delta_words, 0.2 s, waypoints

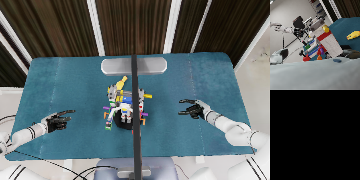R 215 976 450, -98 5 20, 20 58 79, 104, tips -15 68 143, -23 160 147, -24 69 86, -40 74 74, -55 78 62. L -314 983 416, 95 -13 28, -9 76 64, 100, tips -10 67 142, 0 157 149, 10 72 83, 28 75 80, 45 79 71. Camera 1238, -1 87 49, 100 1 0

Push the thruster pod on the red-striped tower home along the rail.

R right 7 down 4 tipnear 1 cw 1 open 2t500500500i500500500 L right 0 open 6t500501500i500499500
